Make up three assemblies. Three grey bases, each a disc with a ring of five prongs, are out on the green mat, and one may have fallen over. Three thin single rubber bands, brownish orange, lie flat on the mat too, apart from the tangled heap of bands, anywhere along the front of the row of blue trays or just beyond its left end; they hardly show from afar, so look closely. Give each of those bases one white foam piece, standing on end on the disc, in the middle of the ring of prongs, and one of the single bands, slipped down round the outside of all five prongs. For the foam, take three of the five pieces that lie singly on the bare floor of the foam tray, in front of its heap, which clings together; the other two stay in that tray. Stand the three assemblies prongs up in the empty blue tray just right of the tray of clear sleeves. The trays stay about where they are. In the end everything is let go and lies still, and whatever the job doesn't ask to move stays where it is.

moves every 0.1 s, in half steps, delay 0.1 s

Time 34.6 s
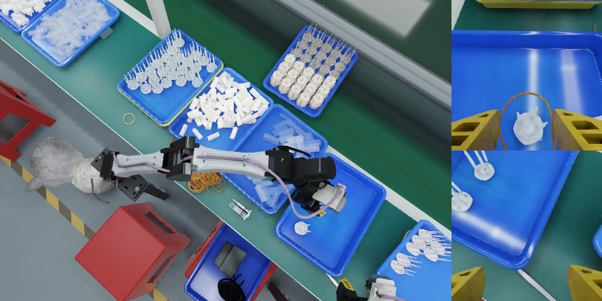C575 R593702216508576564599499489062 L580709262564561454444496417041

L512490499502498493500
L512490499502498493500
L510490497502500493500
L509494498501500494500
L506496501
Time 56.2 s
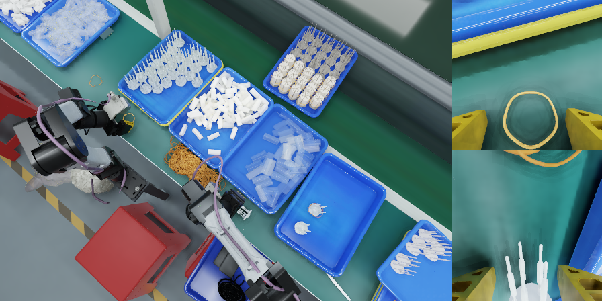C575 R513737265541589517553461575047 L414736343551577538559501419061

R509510496 L507514492
R509508496 L507514492
R509508496 L508514491
R509508496 L507512492
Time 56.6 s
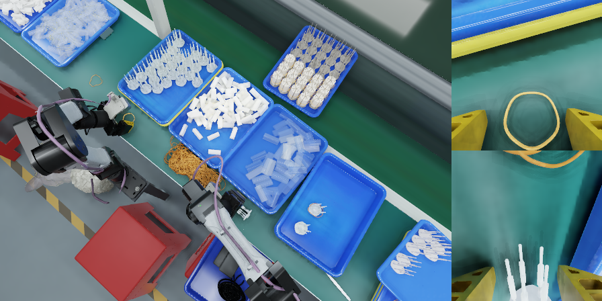C575 R513738265541589517552461576047 L415737343551577538559501419061

R508506497 L502508493
R508506494 L501508492
R508506494 L500508493
R508506494 L500508493
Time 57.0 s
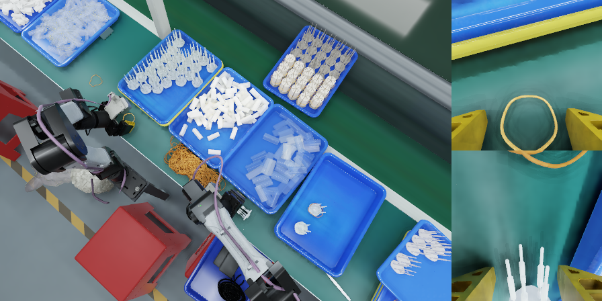C575 R513738265541589517552461576047 L415737343552576538559500419061

R506506495 L500508493
R508506494 L500508493
R508506494 L500508493
R508506494 L498508494
R508506494 L500508493
R506506495 L500508493
R512504493498500497474 L499506496495502504476
R520500493498500497474 L497504500495502504476
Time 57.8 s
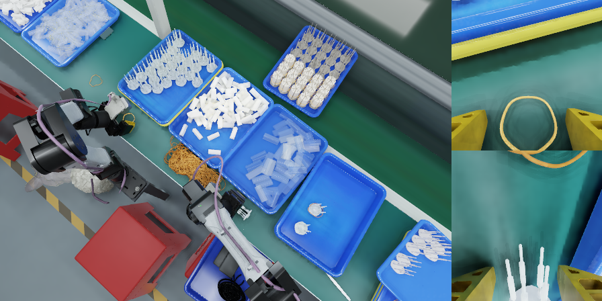C575 R513738265541589517552462577041 L416737343552576538559500419056

R516496495499500498486 L496504498495502504486
R512494499500502500493 L493504498
R509494498499502498493 L493504498
R507494500500502500493 L493504498
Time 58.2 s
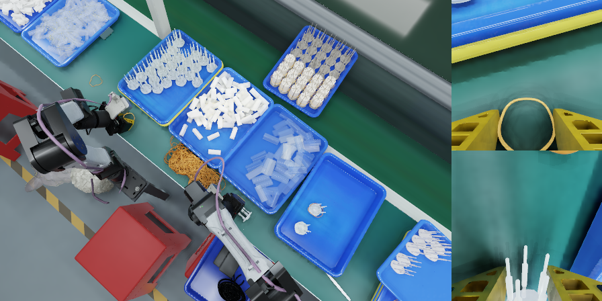C575 R514739265542589517551462577028 L416737343553576538558500419041

R509448498 L495470496495500504506
R510404500 L496438498495500504500
R524366505506500508490 L505412494497504502500
R528340511514498519490 L515392496503510500500
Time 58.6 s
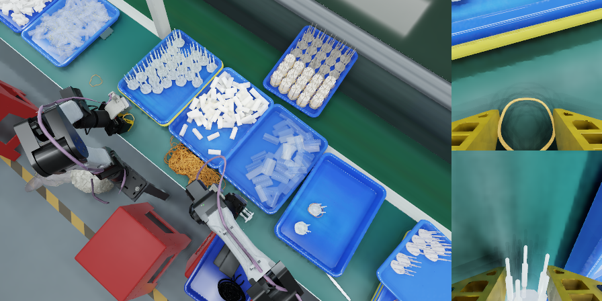C575 R516737264543589515551462577028 L416736342552578535558498419041

R542344509518496527490 L515418494500508497500
R546356511521494532504 L513450490498504497500
R541378514523494533500 L508474491
R536398521525492536490 L503478500
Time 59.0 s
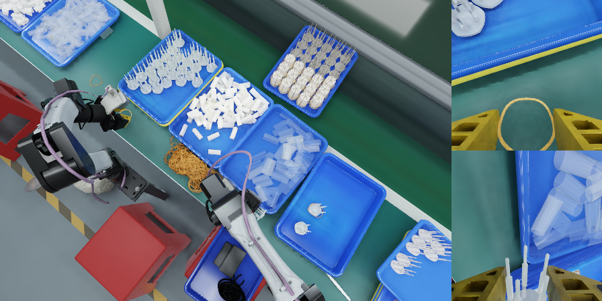C575 R525716266534592520556464574028 L418725341552579533555498417041

R532406526527490539490 L499476508506500498500
R524416525528490537490 L498476511509500498500
R527418532531490541504 L497476512510500500500
R532422536537490545500 L498480514510500500500
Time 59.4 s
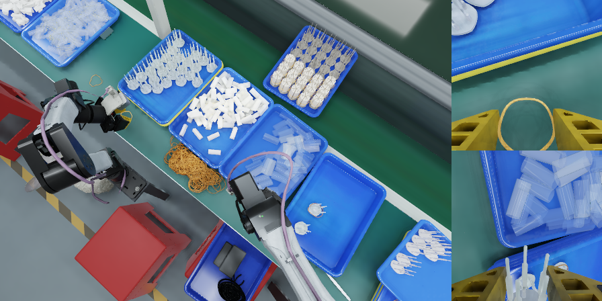C575 R534707267520594526561467572028 L418724340553579531555496417041

R542428539539488551490 L500488510506502498500
R547424542543488553490 L502494506
R540422550547486555504 L502498503
R533422550549484555500
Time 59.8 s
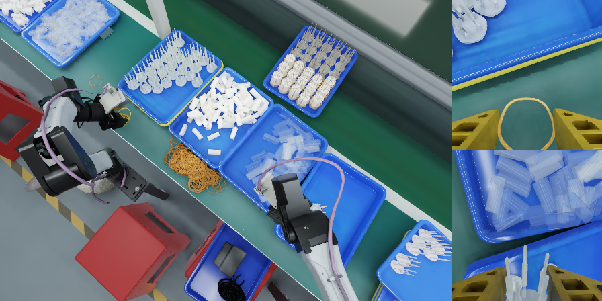C575 R547702269502594535568473569028 L418722341552578534554500416041

R531428551549482555490
R533430550551482554490
R533432550553482553504
R533432550554482552500
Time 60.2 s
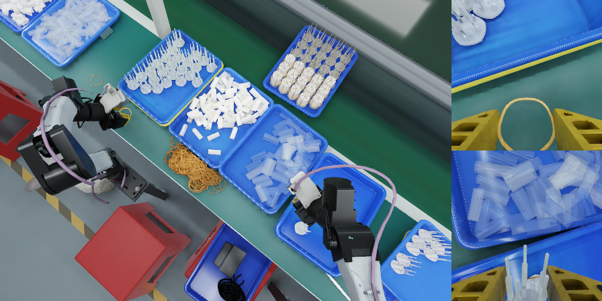C575 R559701273480586547574482565028 L418722341553578533554499416041

R533430550554482552490
R535428549556480551490
R536440548557480549504
R539460545556480548500
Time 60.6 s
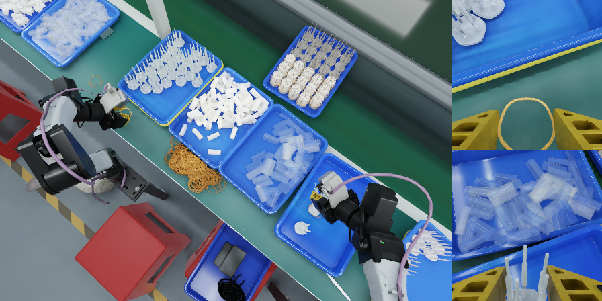C575 R570699277461570560578491562028 L418722341554578533554499416041

R535488543551480544490
R534500542547480542490
R523490537544482532504
R522488536546484531500
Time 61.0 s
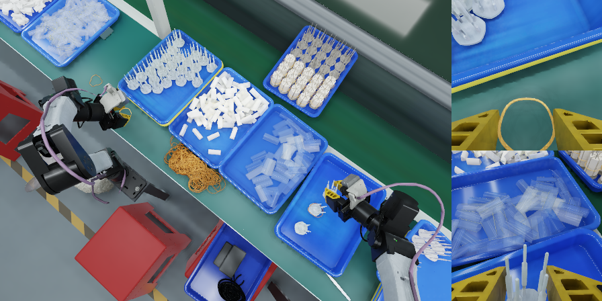C575 R580705280446551567578500562028 L418722341554578533554499416041

R523494533546486531490
R523498530541486527490
R513506523533488517504
R500498520530488507500
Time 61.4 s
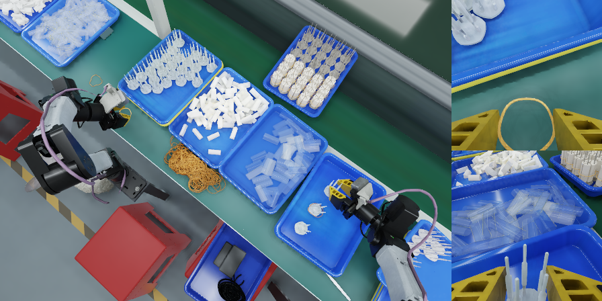C575 R586714283439534572577505563028 L418722341554578533554499416041

R492492516527488502490
R494494515522490499490
R495496514517492500504
R494494512514494499500
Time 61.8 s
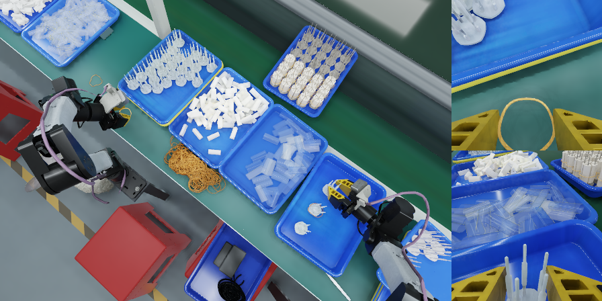C575 R587718284437529572576503565028 L418722341554578533554499416041

R496488511514494499490
R494490509512494499490
R494496509510496500504
R494502509509496498500
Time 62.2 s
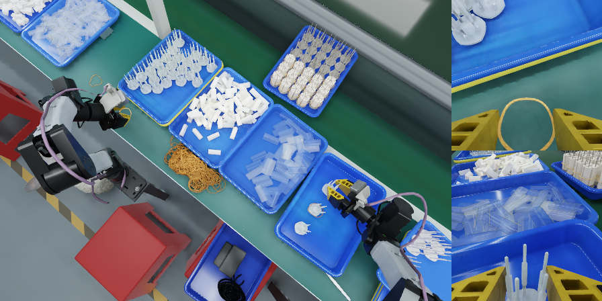C575 R587719284436526572575501566028 L418722341554578533554499416041

R494508509507496500490
R494512509
R497510510503500498504
R498510511
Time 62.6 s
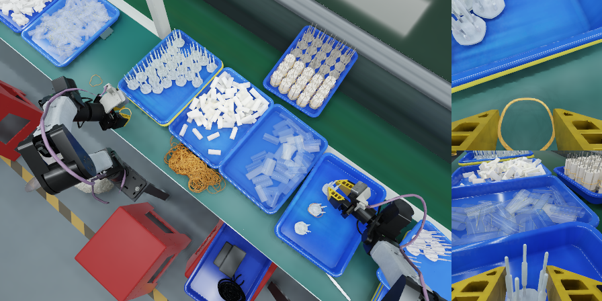C575 R587719283434523572574499568028 L418722341554578533554499416041

R498510511500502497490
R498510511
R498510511499502498504
R498510511
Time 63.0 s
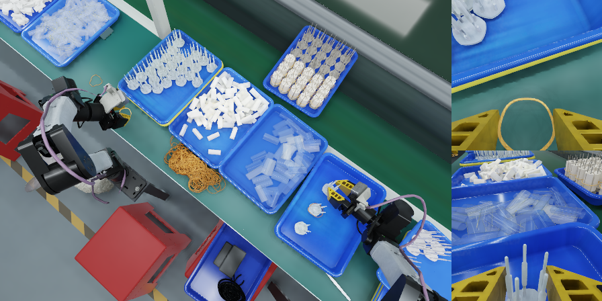C575 R587719283434522572573499568028 L418722341553578533554499416041

R498510511498504497490
R498510511
R498510511498504497504
R497510510
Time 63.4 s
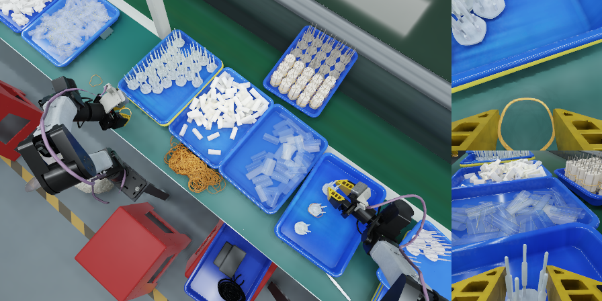C575 R587719283434522572573499568028 L418722341553578533554499416041

R497510510
R499510508498502497490
R498510507
R499510506498502497504
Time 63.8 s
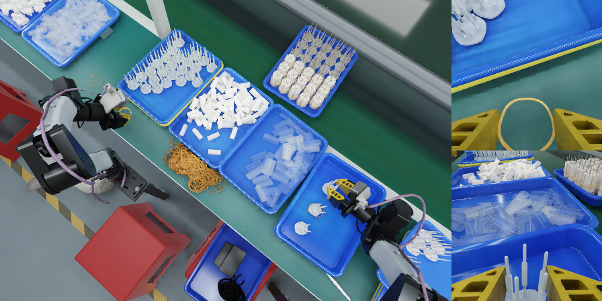C575 R587719284434522572574499568028 L418722341553578533554499416041

R499508506
R499510506
R501508504496502498490
R501510504
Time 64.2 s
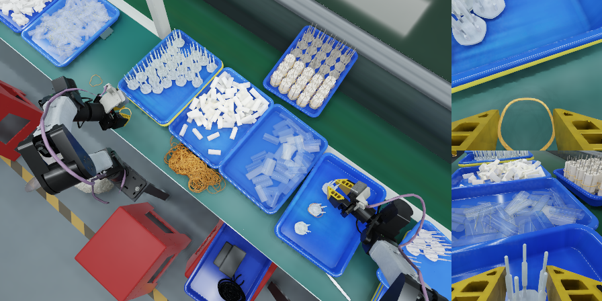C575 R587719284434522572574499568028 L418722341553578533554499416041

R501510504496502498504
R501510504
R501508504
R501508504
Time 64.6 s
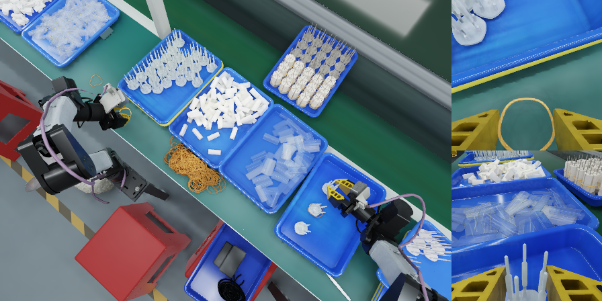C575 R587719284434522572574499568028 L418722341553578533554499416041

R501506504496502498535 L525492483500502500500
R501504504496502498535 L549484468500506500500
R500492500500500500521 L571476454500510500500
R504466499508496501500 L581480438493510498500
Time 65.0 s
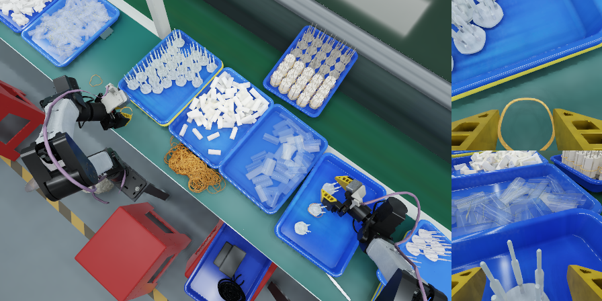C575 R586724285437528573576502565061 L421720341553577535552503414041

R503456498513494500500 L580488434488508497500
R500454497514492502500 L576492432483504498500
R499454496512490503500 L550502450483498498500
R499454496514490505500 L545504453484496499500
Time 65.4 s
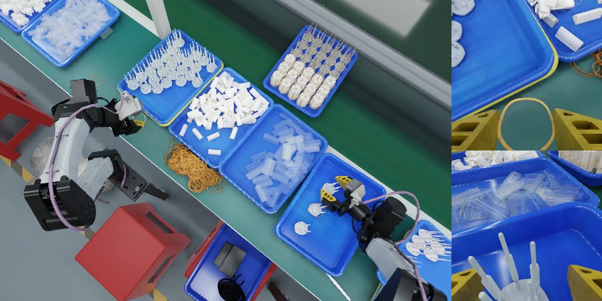C575 R587725285439530573577502564062 L435714332557576531542506409041

R498454497515490504500 L548504454484496499500
R494454499514490502500 L563500445486502501500
R506430491513492500500 L566496448491498502500
R515412484510496500500 L563496457492494503500
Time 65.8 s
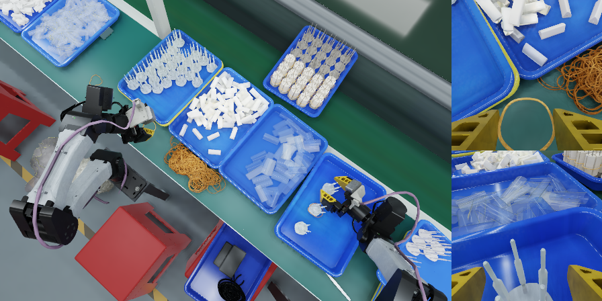C575 R586723284436527572575502566062 L445712324560577524535502406041

R525402476507498500500 L562498466494490502500
R519424463497502500500 L561500474494486502500
R512452453488506501500 L564494479500486500500
R505474444482510503500 L570488482503486498500
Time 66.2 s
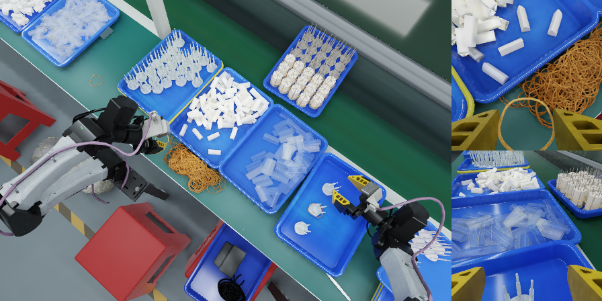C575 R590706282437524574575495566062 L456711313560579515526498403041

R499498456481508504500 L550488503505482496500
R497518450477516503500 L555480506508482494500
R498528441473522501500 L567470502510486490500
R500530427469528499500 L586464480509496488500
